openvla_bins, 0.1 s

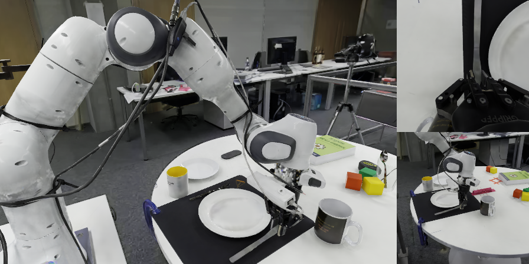R 234 287 728, -9 95 29, -50 -30 81, 21. Camera 577, -4 -93 -37

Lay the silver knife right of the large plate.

128 130 129 128 128 128 1
